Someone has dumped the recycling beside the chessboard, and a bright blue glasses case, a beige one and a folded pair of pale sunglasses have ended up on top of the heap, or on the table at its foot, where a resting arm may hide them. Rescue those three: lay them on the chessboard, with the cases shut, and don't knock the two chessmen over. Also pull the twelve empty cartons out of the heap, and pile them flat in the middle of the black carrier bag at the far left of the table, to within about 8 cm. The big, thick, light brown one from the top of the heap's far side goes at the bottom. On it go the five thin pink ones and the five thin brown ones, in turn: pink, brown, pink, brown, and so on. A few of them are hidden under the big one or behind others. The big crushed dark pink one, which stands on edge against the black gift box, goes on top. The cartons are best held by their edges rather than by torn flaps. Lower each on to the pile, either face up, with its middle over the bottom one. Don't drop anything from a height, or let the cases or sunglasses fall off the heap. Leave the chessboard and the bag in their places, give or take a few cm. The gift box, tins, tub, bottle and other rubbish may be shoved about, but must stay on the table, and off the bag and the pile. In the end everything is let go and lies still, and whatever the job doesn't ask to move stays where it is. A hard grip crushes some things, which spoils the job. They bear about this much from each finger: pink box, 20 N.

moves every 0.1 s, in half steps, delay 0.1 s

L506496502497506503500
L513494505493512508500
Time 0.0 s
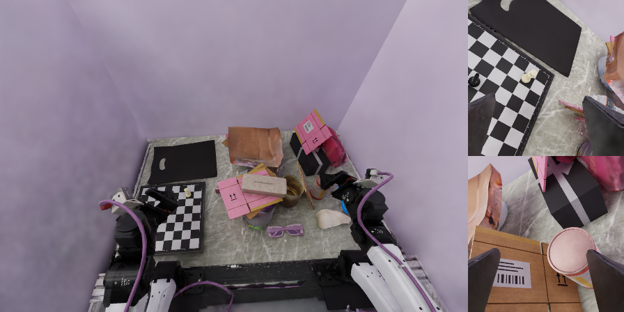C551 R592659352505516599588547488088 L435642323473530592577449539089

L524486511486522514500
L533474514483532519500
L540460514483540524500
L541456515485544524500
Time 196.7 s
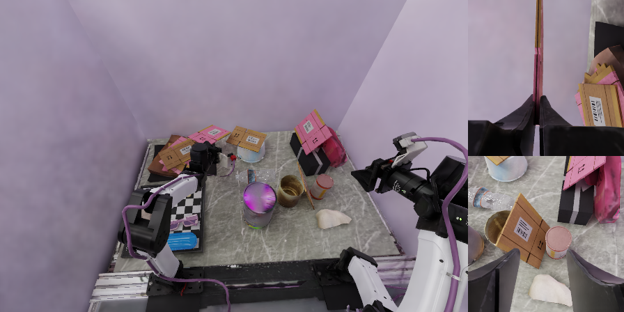C551 R593619334470534589595499532048 L464659400516530594493595470005

L407510493504438506496
L407514493504440506496
L406522494504440508496
L408530497504440508496
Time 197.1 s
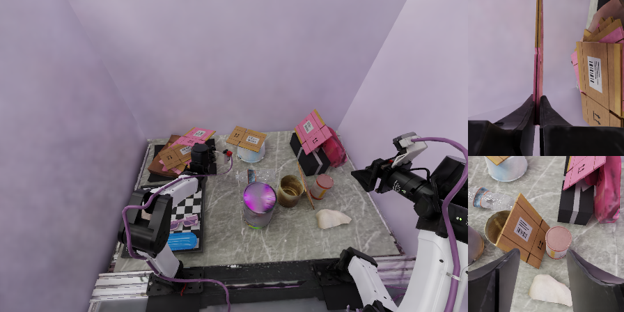C551 R593619334470534589595499532048 L452659399490529595498595470005

L411540500503440510496
L416540502506444508496
L432536506511454506496
L447528511516464503496
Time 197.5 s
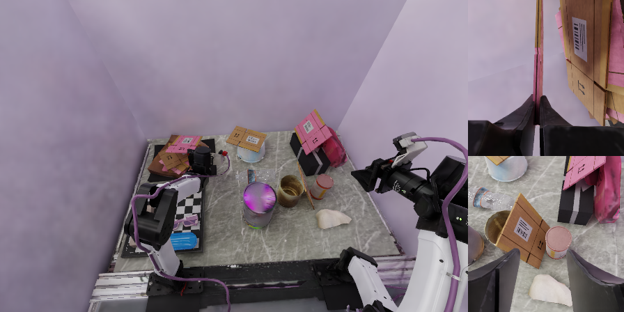C551 R593619334470534589595499532048 L442668396467533588499594465005

L462512516518474502496
L473514516517482500496
L478514515515488499496
L482518515513490498496
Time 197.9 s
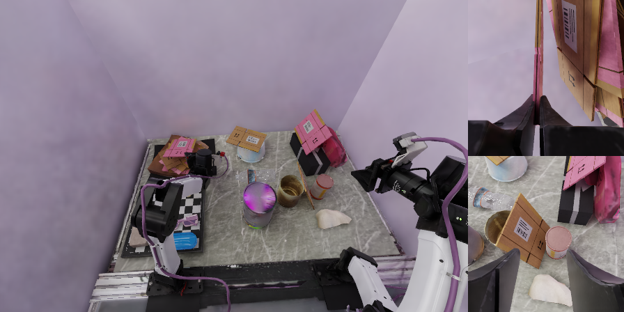C551 R593619334470534589595499532048 L440671397460530586501595468005

L483524513511492500496
L482522509509492499496
L483524507508492501496
L483526507508492501496
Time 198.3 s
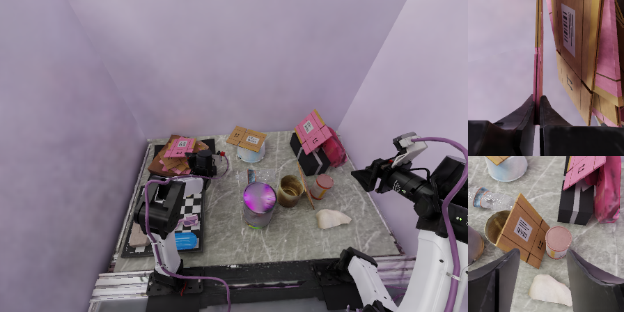C551 R593619334470534589595499532048 L440673397459528587502595470005

L482532504506492500496
L482538502504494501496
L482532502504494501496
L484522503504494501496
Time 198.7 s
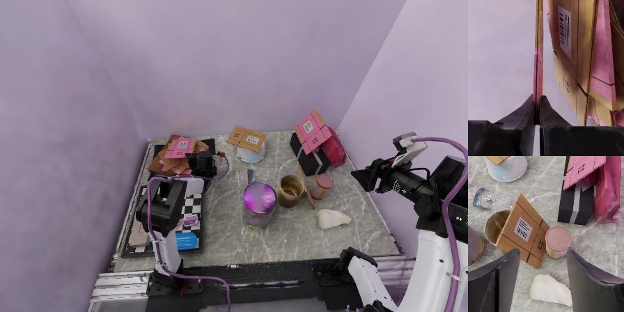C551 R593619334470534589595499532048 L440675397459528587502595470005

L483518505506494500496
L484516503504494501496
L484516503506494502496
L482518502504494501496
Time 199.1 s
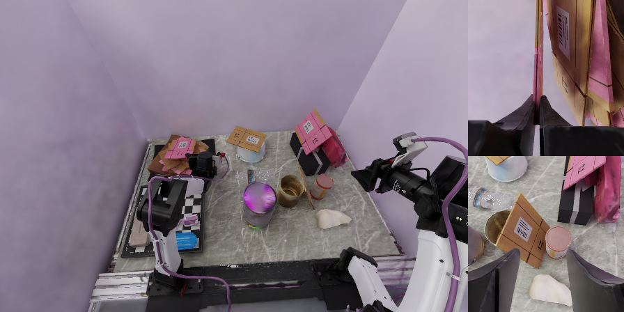C551 R593619334470534589595499532048 L440675398459527587502596471005

L484516503504494501496
L489508500
L496496501
L500496500
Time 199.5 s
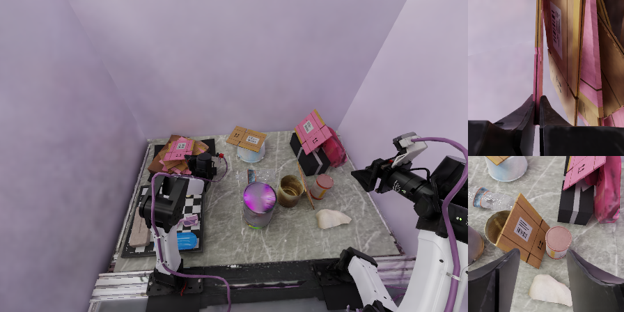C551 R593619334470534589595499532048 L437678398456526586503596473005

hold
hold
hold
hold
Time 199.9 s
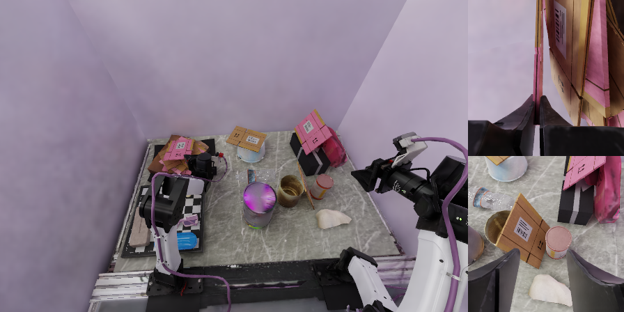C551 R593619334470534589595499532048 L437677398456525586503596473005

L502502501497502501536
L502500501498502499536
L502500501498502499531
hold
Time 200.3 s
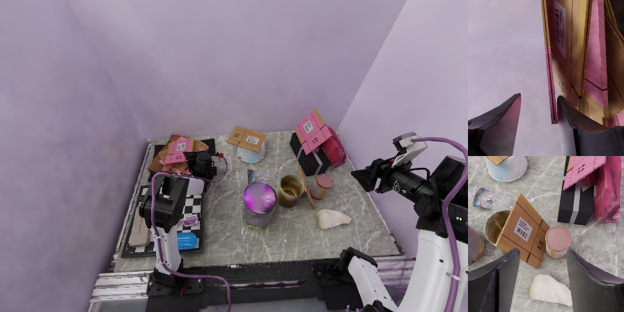C551 R593619334470534589595499532048 L437677398456525586502596473040

hold
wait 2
L501504503494500494500
L501506504489500490500
L499510508480498478500
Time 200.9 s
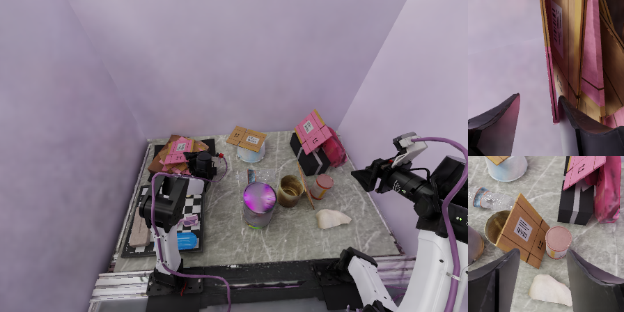C551 R593619334470534589595499532048 L437680397456529585502595469040

L497502514477496469500
L499488515479494465500
L502482505479492463500
L517476476483494471500
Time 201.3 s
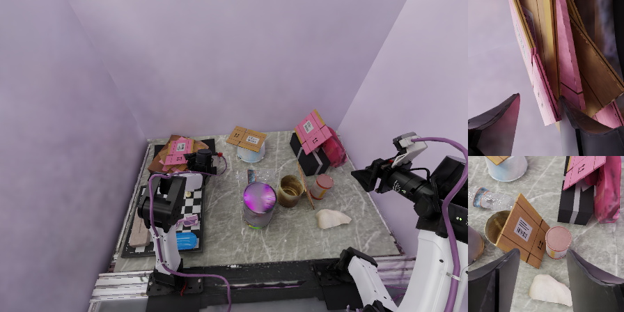C551 R593619334470534589595499532048 L436683399458545579514589457040

L531472454487496476500
L546466442496504482500
L557462442502510484500
L571472461503524484500
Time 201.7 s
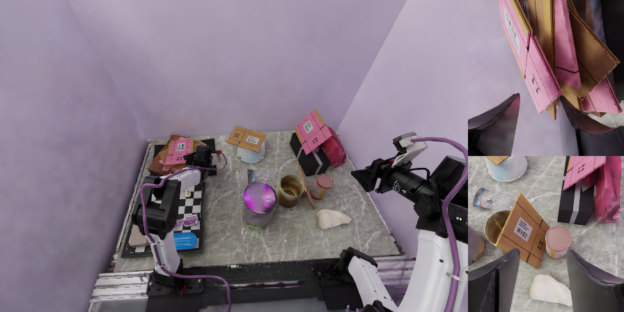C551 R593619334470534589595499532048 L440680392462553576522585452040

L573480486506536483500
L574480507510544484500
L578476519514550486500
L584464532520554486500
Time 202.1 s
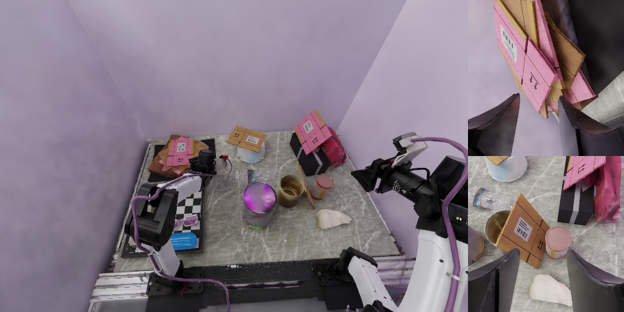C551 R593619334470534589595499532048 L448681389478556580519583447040

L588454540524556485500
L592452545528558487500
L591452547531558490500
L593456554533558490500
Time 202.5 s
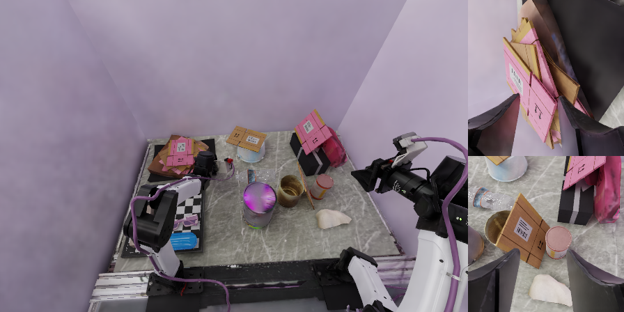C551 R593619334470534589595499532048 L458680393501551586511585449040

L594464557532558492500
L596480559532558494500
L595488561531558496500
L593482567535556497500
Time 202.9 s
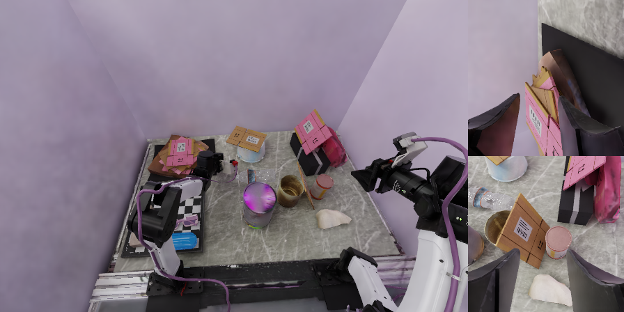C551 R593619334470534589595499532048 L470681399525543587501589455040

L590466570539554497500
L572450561538542494500
L566446553538538494500
L558450546536534496500
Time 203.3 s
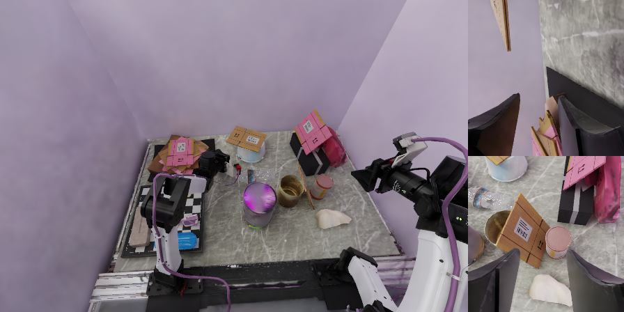C551 R593619334470534589595499532048 L480683406542535584494593464040

L556458545533530497500
L549464541529528497500
L536466530522520497500
L531462526522518497500
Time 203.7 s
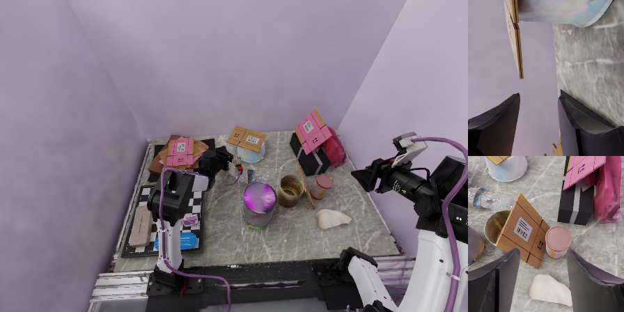C551 R593619334470534589595499532048 L486683410552528580490596473040

L527462525522516497500
L527466526520516497500
L527472526520514498500
L525474524518514498500
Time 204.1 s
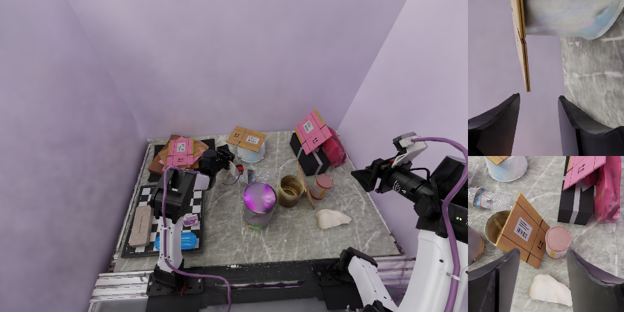C551 R593619334470534589595499532048 L488683412557525579489597477040

L525474524518514498500
L522472521518512498500
L517470517516510497500
L512470515514506496500
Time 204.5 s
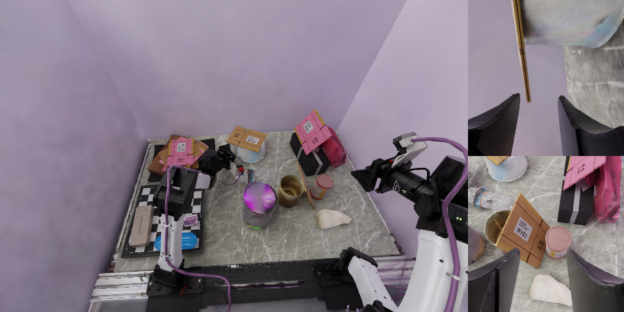C551 R593619334470534589595499532048 L490683413560523577488597481040

L510470514512504496500
L510472514511504498500
L508472513511504498500
L509476512510504497500
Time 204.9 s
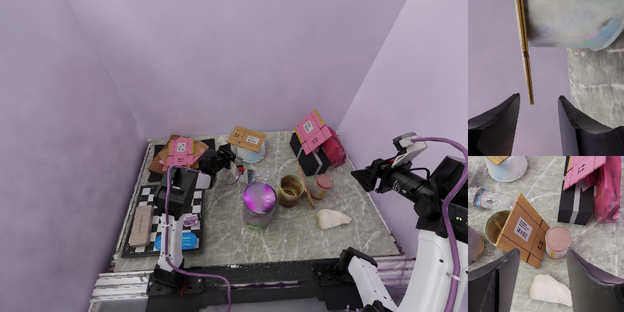C551 R593619334470534589595499532048 L491681414561520577488598483040

L506484508507502498500
L501494503
hold
hold
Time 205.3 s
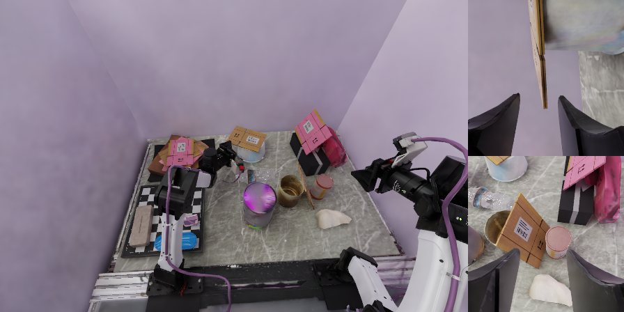C551 R593619334470534589595499532048 L492679415562517577489599487040

L498504499
L498504499
L498504499
hold
hold
L498504499
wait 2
L509506512498500499494
L517508523498500499494
L517506523
L522506523
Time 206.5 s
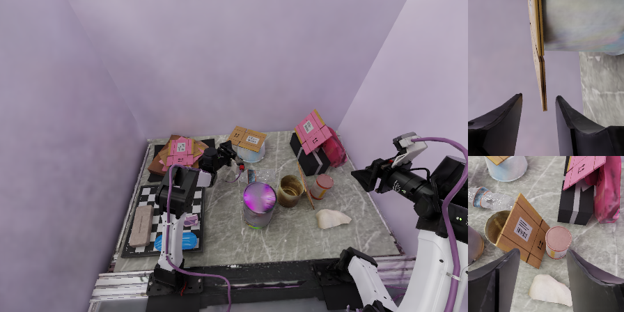C551 R593619334470534589595499532048 L492679417562516577489599488034

L523508519
L527508520
L520510516
L522510510
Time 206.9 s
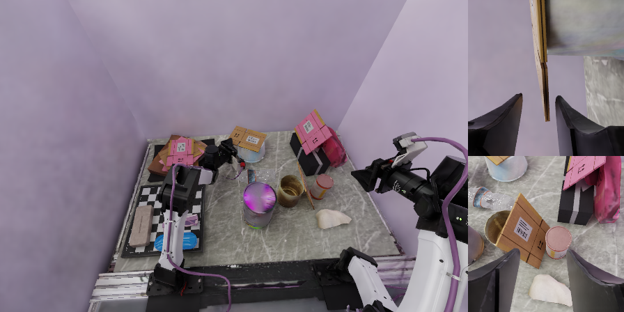C551 R593619334470534589595499532048 L494680421562515577490599489034

L523510508
L523508512
L525508513
L523510512
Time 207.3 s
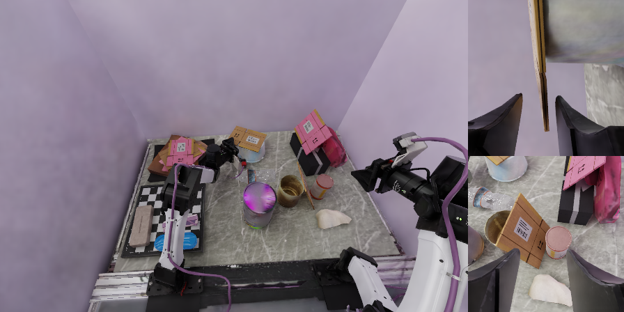C551 R593619334470534589595499532048 L495680422562516577489599489034

L518510509
L516508503
L513508500
L511506500
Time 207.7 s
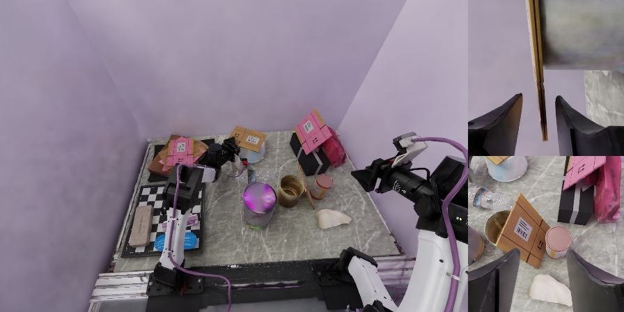C551 R593619334470534589595499532048 L496681423562516577489599488034

L513504500
L513504500
L511504500
L507504498
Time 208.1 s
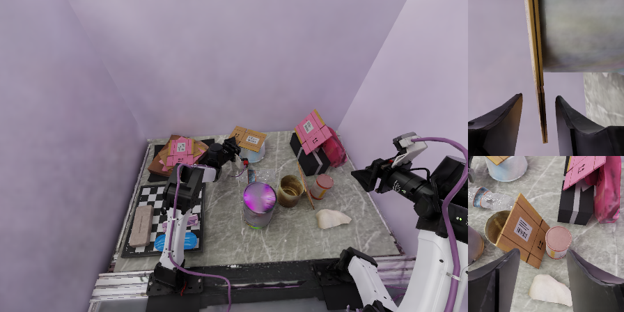C551 R593619334470534589595499532048 L498681423562517577489599488034

L500504500
L497504501
hold
hold
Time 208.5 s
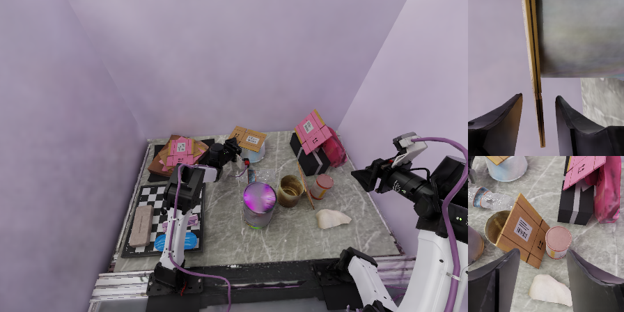C551 R593619334470534589595499532048 L498682423562518577489598486034

L497496501
L497496501
L497496501
L500496500
L502496501
L502496501
L502490501502500501466
L502486501502500501466
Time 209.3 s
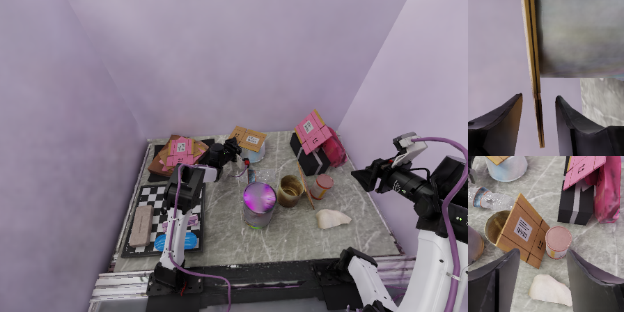C551 R593619334470534589595499532048 L498681423562518577489598486023

L500484500500500500478
L498502495492500504500
L498502493490500503500
L498498493490500503500
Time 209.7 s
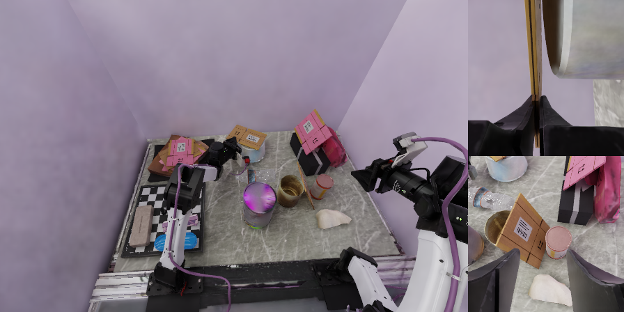C551 R593619334470534589595499532048 L498677425562513578491599490005

L498492493490500503496
L498488493490500503496
L499488491492502504496
L499490491492502504496
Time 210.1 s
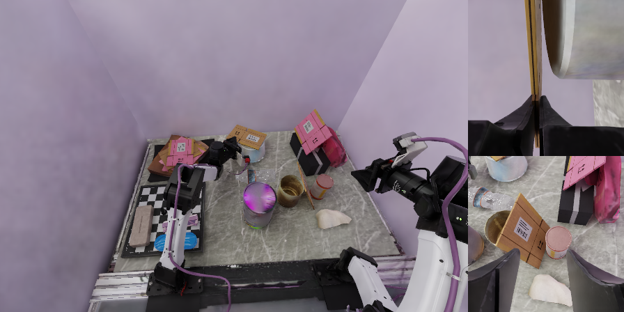C551 R593619334470534589595499532048 L498677425562514577491599489005

L499490491492500504496
L499490491494500504496
L499490491495500502496
L497490490495500502496
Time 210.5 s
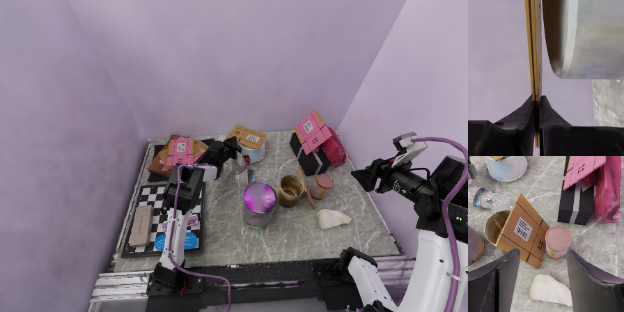C551 R593619334470534589595499532048 L498677425562515577490599488005

L497492490
L498494493
L498498495
L499500496
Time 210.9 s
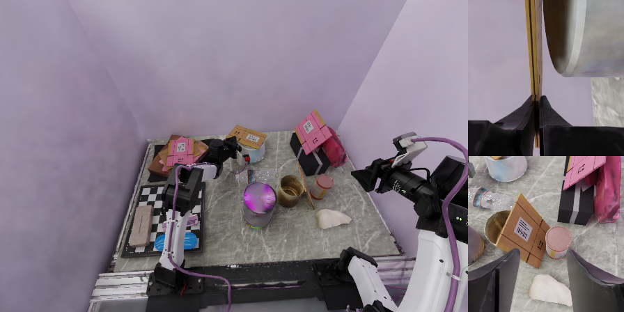C551 R593619334470534589595499532048 L498676424562518577490598485005

hold
hold
L496488494
L493476491
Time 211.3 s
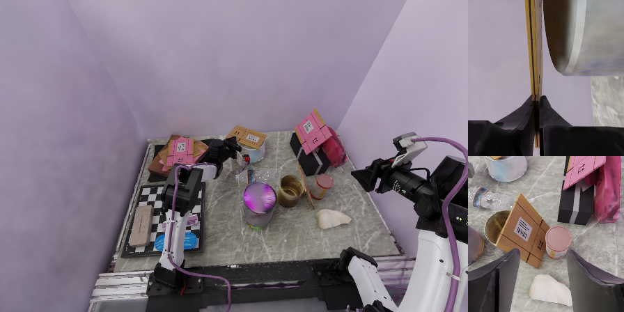C551 R593619334470534589595499532048 L498676424562518577490598485005

L488456485
L485438482
L478418479
L466404475504498499496
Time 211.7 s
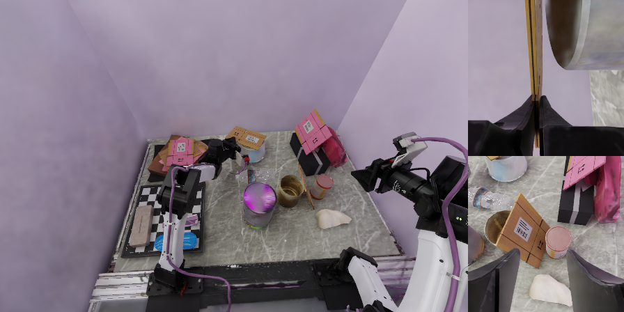C551 R593619334470534589595499532048 L497671420561520576489598484005

L440422477504492499496
L419450478501486498496
L415480483500484500496
L409504487496482501496
